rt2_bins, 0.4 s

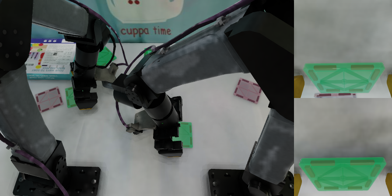R 135 -58 15, -1 -34 -94, 100 -4 1, 92. L 264 227 14, -12 33 -94, -94 -33 0, 93. Camera -91 3 548, 53 3 -85, 3 -100 -2

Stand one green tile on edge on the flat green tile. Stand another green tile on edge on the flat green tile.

0 129 129 128 129 127 128 11 127 128 128 128 130 127 12
